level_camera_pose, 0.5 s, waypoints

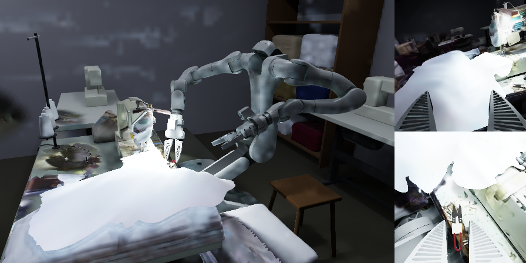R -133 672 1411, -10 88 -47, -98 -1 19, 44. L 95 503 1201, -87 36 -34, -25 26 93, 119. Camera 705, 0 34 94, 100 0 0
R467668603490588453402499519044 L524626550413536466475526593119

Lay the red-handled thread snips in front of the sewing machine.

R466670603491588453402499518045
